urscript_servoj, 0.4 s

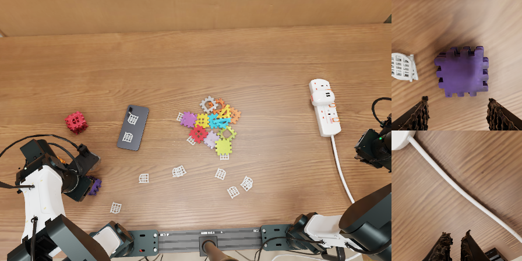R joints -42 90 71 -71 0 -1, 202 -427 144, -1 1 -100, -67 -75 0, 6. L joints 37 78 41 -50 0 69, 169 375 66, 4 3 -100, -53 -85 -4, 46. Camera 33 32 908, 33 0 -94, -4 -100 -1
servoj([-0.7401, 1.5706, 1.2310, -1.2467, -0.0021, -0.0136]) # right
rq_move(238) # right
servoj([0.6430, 1.3602, 0.7196, -0.8801, -0.0010, 1.1964]) # left
rq_move(118) # left

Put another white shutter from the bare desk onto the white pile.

rq_move(240) # right
servoj([0.4948, 1.0293, 0.5118, -0.9457, 0.0187, 0.7846]) # left
rq_move(119) # left
